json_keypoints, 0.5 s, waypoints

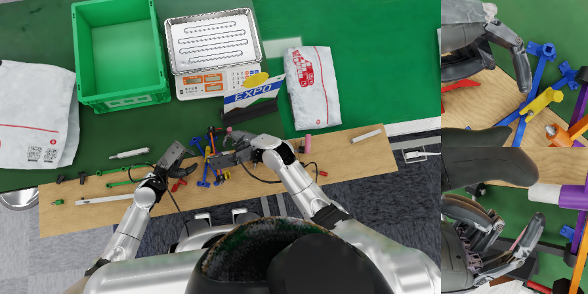R 340 -37 90, -31 26 -92, 95 17 -27, 29, tips 67 137 107, 68 145 132, 26 100 80, 23 99 84, 8 124 87. L 330 80 86, 1 -91 -42, -90 -19 38, 32, tips 41 -130 116, 23 -140 147, -11 -109 87, -17 -111 85, -26 -133 88. Camera 155 10 1008, 22 -3 -98, -13 -99 0
{"right": {"points": [377.6, -67.8, 199.6, 317.2, -41.2, 96.4, 363.6, -33.0, 83.0], "thumb": [67.3, 136.6, 106.9], "index": [67.5, 145.4, 131.9], "middle": [26.1, 100.4, 80.5], "ring": [22.5, 98.8, 83.9], "little": [8.4, 124.1, 87.4]}, "left": {"points": [328.3, 188.6, 136.4, 306.5, 74.6, 96.1, 353.6, 84.5, 76.3], "thumb": [40.9, -130.4, 115.9], "index": [23.0, -139.8, 146.9], "middle": [-11.1, -108.8, 86.7], "ring": [-17.2, -111.3, 84.9], "little": [-26.2, -132.7, 88.1]}}

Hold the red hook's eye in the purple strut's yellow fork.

{"right": {"points": [336.5, -122.7, 227.6, 301.9, -101.8, 111.4, 355.3, -100.3, 108.1], "thumb": [67.2, 136.8, 106.7], "index": [67.3, 144.6, 131.7]}, "left": {"points": [330.0, 143.4, 161.8, 272.3, 63.7, 87.7, 325.3, 57.6, 73.6], "thumb": [40.9, -130.5, 115.8], "index": [22.9, -139.2, 146.6], "middle": [-11.1, -108.8, 86.6]}}
